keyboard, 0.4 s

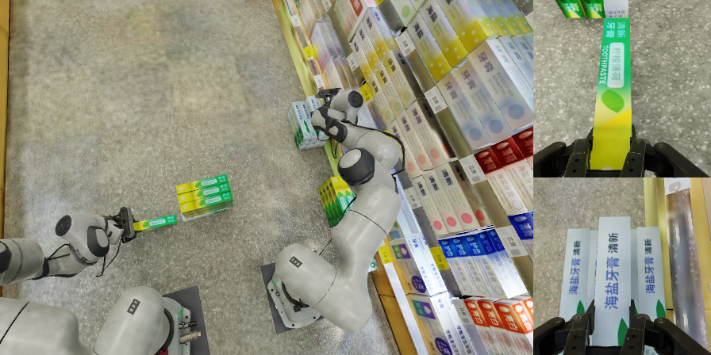R 411 1122 747, -11 92 37, 97 1 26, 38. L -426 1257 175, 34 93 11, 28 1 -96, 38. Camera 1317, 12 94 33, 99 -13 0

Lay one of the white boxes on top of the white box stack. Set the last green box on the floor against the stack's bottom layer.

R> x38 L> x38
